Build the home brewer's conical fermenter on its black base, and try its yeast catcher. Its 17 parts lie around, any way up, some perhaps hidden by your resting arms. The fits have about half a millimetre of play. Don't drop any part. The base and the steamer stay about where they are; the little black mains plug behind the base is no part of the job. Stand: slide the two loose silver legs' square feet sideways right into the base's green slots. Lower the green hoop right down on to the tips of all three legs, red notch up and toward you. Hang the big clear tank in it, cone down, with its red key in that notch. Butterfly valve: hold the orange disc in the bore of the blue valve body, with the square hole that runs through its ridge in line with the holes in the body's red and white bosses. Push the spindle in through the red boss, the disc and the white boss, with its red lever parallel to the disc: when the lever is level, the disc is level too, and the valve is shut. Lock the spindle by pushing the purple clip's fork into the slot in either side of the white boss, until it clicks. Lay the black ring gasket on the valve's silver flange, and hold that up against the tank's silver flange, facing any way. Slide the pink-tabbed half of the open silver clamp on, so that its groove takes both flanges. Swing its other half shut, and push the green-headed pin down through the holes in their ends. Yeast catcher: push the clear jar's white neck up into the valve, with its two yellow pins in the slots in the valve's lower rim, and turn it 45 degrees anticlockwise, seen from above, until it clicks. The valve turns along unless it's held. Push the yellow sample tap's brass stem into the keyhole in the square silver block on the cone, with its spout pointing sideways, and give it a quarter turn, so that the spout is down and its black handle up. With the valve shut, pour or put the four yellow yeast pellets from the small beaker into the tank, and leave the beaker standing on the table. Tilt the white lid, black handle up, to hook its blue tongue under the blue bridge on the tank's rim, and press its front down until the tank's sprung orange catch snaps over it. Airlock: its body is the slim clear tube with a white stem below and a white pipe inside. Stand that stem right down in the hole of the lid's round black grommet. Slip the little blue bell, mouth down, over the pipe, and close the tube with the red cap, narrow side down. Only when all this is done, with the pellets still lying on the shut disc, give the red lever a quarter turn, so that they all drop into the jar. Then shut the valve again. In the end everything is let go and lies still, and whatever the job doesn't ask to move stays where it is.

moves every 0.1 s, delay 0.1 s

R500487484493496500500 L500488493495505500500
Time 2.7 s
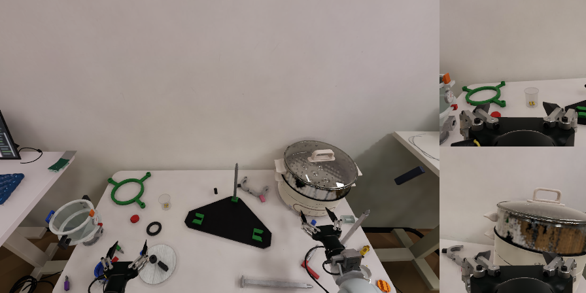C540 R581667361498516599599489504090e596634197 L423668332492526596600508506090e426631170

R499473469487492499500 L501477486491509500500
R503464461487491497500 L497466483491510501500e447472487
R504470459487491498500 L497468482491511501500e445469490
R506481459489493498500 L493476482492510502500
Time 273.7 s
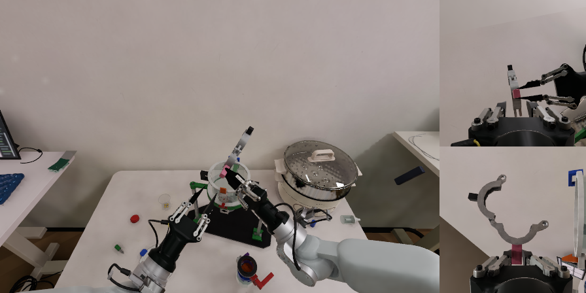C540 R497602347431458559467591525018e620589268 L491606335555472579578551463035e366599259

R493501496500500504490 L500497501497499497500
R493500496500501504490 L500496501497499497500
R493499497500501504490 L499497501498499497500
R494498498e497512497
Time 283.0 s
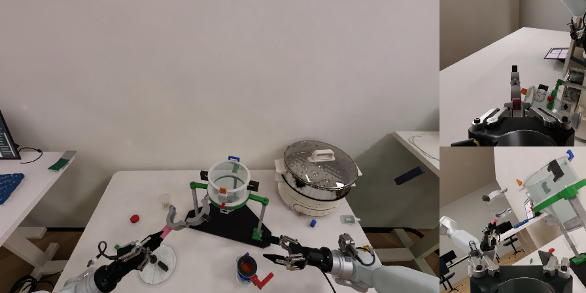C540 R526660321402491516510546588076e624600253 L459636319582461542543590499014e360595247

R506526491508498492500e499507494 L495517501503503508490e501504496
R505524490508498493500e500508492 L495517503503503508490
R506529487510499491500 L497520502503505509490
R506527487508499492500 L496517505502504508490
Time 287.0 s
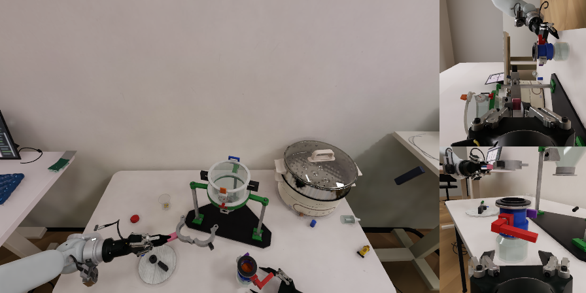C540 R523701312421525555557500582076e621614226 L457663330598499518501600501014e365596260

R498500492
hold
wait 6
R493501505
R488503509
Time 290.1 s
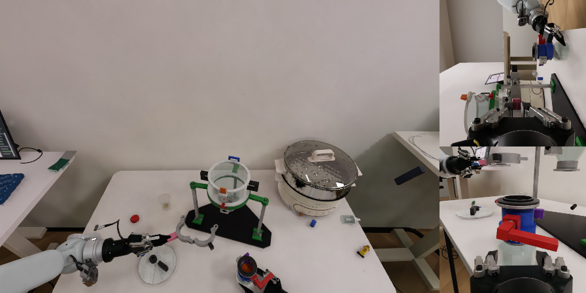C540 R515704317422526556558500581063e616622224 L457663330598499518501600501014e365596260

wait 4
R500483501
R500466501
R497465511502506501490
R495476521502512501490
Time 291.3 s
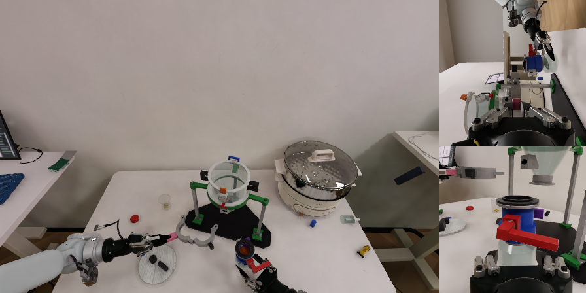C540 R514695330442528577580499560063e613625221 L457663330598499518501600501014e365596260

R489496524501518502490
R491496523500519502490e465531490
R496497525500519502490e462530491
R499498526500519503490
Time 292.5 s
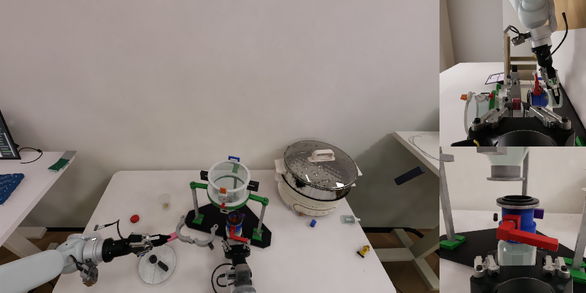C540 R507699359494528596600500506063e574651226 L457663330598499518501600501014e365596260

R493494512501502500490
R495494512501503500490
R493493513502504500490
R494492512502504500490e493500517
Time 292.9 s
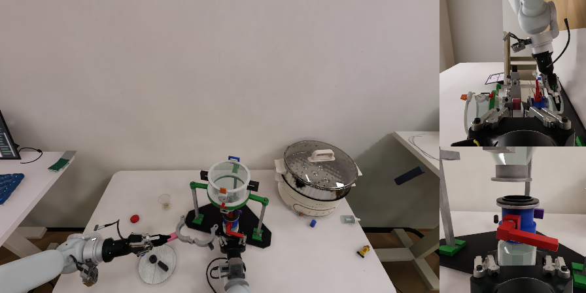C540 R505698363498528596600499502063e569652230 L457663330598499518501600501014e365596260

R495493511501503501490e497499518
R494492511
R496493511501502500490
R496494509501503500490
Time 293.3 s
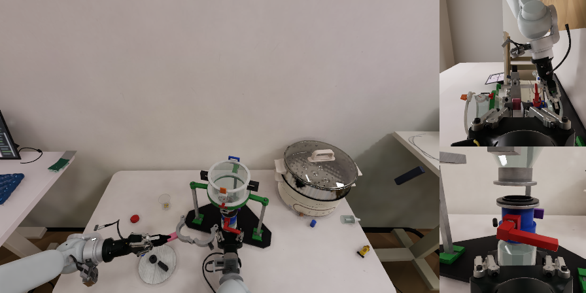C540 R504698366502528596600499498063e567652234 L457663330598499518501600501014e365596260

R496494507
R498494505e503498511
R500495503e505497510
R500494504
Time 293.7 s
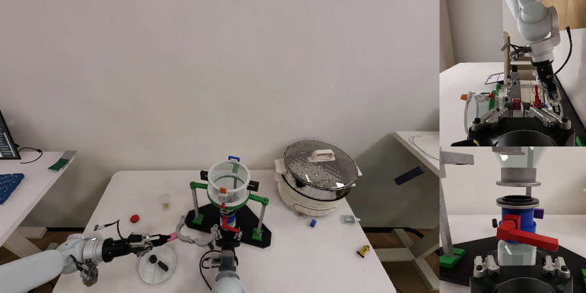C540 R503697367503528596600500497063e565652236 L457663330598499518501600501014e365596260

R501495503
R501496503
R500496502
R500497501
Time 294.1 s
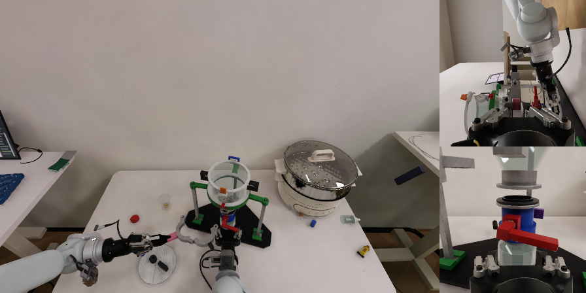C540 R503696367503527596600500497063e566652237 L457663330598499518501600501014e365596260

hold
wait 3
R500497500
R500493500
R500492500
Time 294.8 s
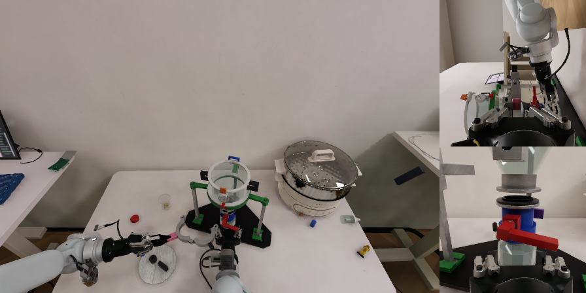C540 R503695367503527596600500497063e566652238 L457663330598499518501600501014e365596260

R500493500
R501495500e508497508
R501496500e509496509
R500495501
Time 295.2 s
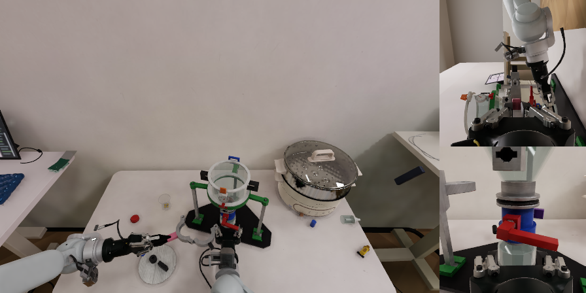C540 R503693367503527596600500497063e568651239 L457663330598499518501600501014e365596260

R499497501
hold
hold
L513501508
L525503516
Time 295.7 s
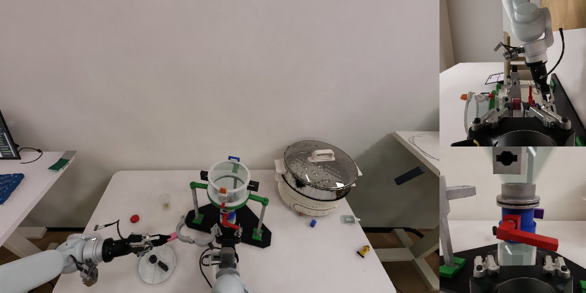C540 R503692367503527596600500497063e569651240 L458663331598500519500600500014e366597261

L524501514
L521501514
L520503515
L523501514e510502517
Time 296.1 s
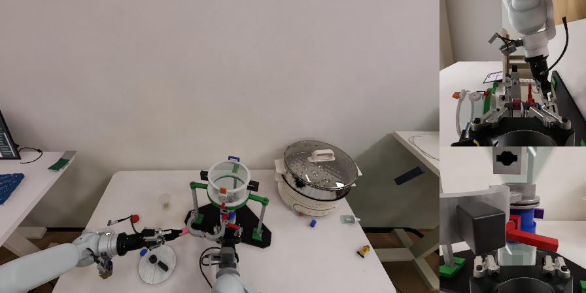C540 R503692367503527596600499497063e569651240 L468664337598499518501600500014e370600266

L512501509e506496513
L508503506
L509503507
L511501507
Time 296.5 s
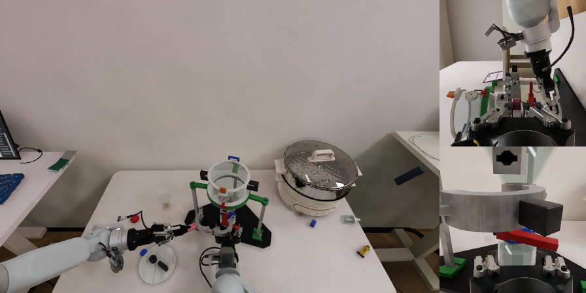C540 R503692367503527596600500497063e569651240 L473665340598499518501600500014e373601270

L509501506
L506501506
L506500505e503495509
L506500505500499501490e503493510
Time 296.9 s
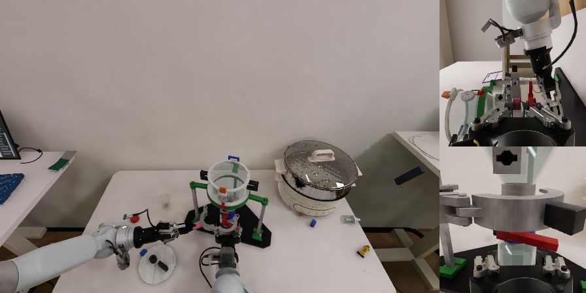C540 R503692367503527596600500497063e569651240 L477665342598499519501600500014e375602273

L506501504
L506501502
L504500501
hold
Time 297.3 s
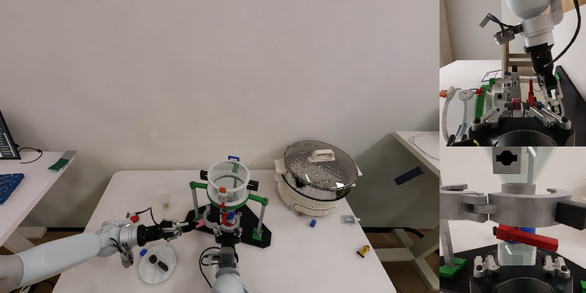C540 R503692367503527596600500497063e569651240 L479665343598500519500600500014e376601275

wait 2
L505503509
L510505517
L513505520
L510505519499500500490
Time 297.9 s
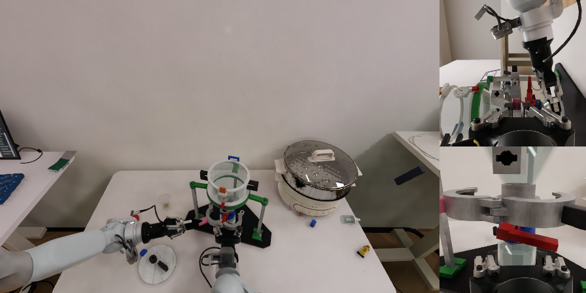C540 R503692367503527596600500497063e569651240 L482667348598500519500600500014e380603278

L509504517
L509502515e514500515
L508501514e513498515
L508503512
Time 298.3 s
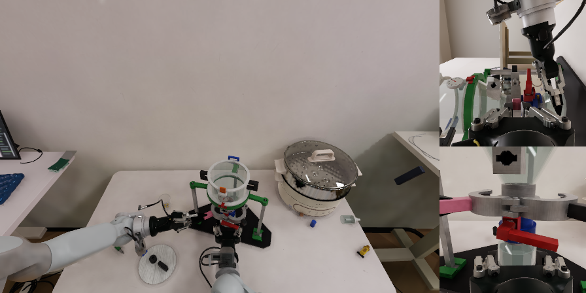C540 R503692367503527596600500497063e569651240 L486668354598500519500600499014e385604283

L504502507
L504500504
L504500504
L506500504
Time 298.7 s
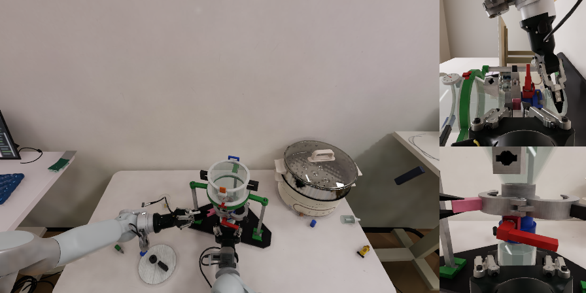C540 R503692367503527596600500497063e569651240 L488669356598500519500600499014e388604286

L506500504e507495509
L506500504e507494510
L507500503
L506500503
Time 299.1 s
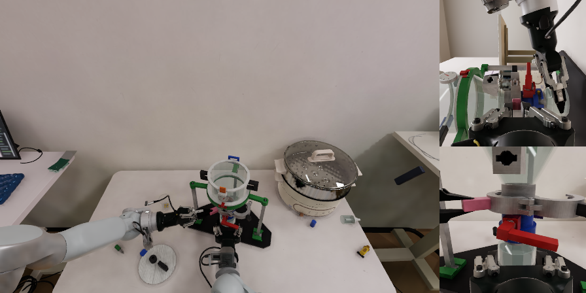C540 R503692367503527596600500497063e569651240 L491669357598500519500600499014e391603288

L505500503
L503500502
hold
hold
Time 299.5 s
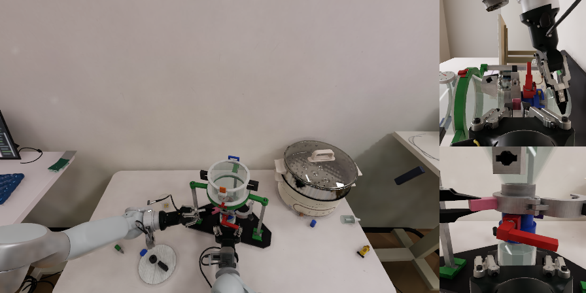C540 R503692367503527596600500497063e569651240 L492669358598500519500600499014e392604289

hold
R500501500501500501514
R500501500501500501512
R501501499500500500510
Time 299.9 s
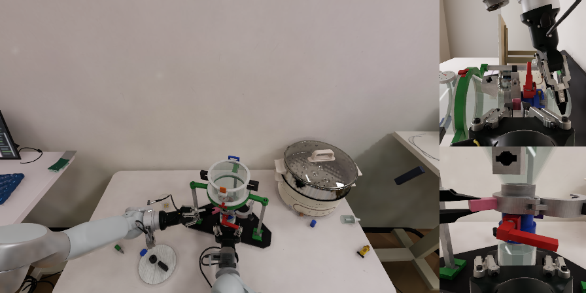C540 R503690368503525597600501497071e569651240 L492669358598501519500600499014e392604289

R502507497
R502506497
R502506498
R502505498
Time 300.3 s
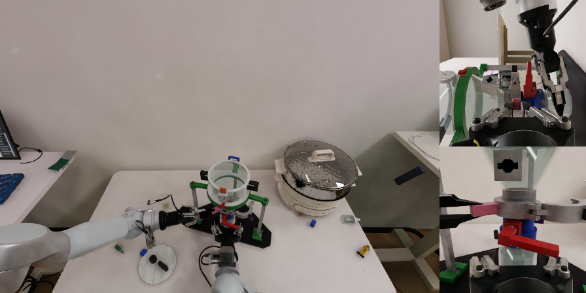C540 R503691368503526597600501497073e569651240 L492669358598501519500600499014e392604289

R501503498
R500502499
hold
hold
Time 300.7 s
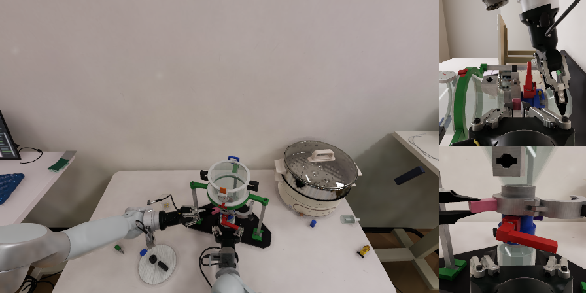C540 R503692368503526596600500497073e569651239 L492669358598501519500600499014e392604289

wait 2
R500497492
R500496485
R499496483
R500498490
